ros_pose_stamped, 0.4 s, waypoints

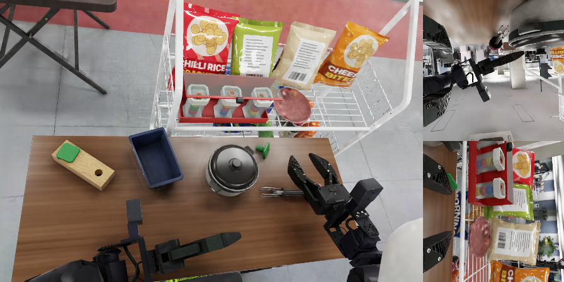R 425 -266 86, 95 10 -30, 9 -100 -4, 61. L 233 -24 124, 14 -99 8, -7 7 99, 59. Camera 157 204 747, 42 -29 -86, -15 -96 25
right_pose: {position: {x: 0.4254, y: -0.2660, z: 0.0864}, orientation: {x: -0.806, y: -0.022, z: -0.590, w: 0.043}}
right_gripper: {position: 0.0610}
left_pose: {position: {x: 0.2331, y: -0.0245, z: 0.1235}, orientation: {x: 0.676, y: 0.029, z: 0.074, w: 0.732}}
left_gripper: {position: 0.0585}

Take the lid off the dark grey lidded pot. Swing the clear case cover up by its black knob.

right_pose: {position: {x: 0.4561, y: -0.1659, z: 0.1709}, orientation: {x: -0.849, y: -0.004, z: -0.529, w: 0.015}}
right_gripper: {position: 0.0356}
left_pose: {position: {x: 0.2765, y: -0.0227, z: 0.1295}, orientation: {x: 0.751, y: -0.130, z: 0.183, w: 0.621}}
left_gripper: {position: 0.0450}
